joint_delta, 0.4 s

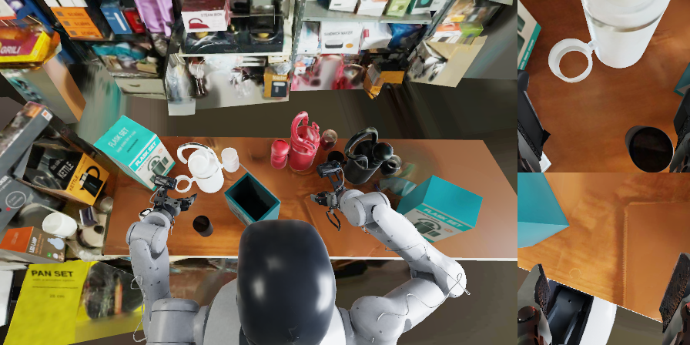R joints -27 -31 53 -128 -17 39 88, 407 -185 316, 48 28 -83, 33 -94 -12, 91. L joints 86 -71 -113 -133 51 -12 -79, 427 329 267, 80 -16 -58, -21 -98 -2, 101. Camera 54 25 1272, 41 2 -91, 1 -100 -1

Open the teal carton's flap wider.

R770483281525617555494499 L498580548499486589469499
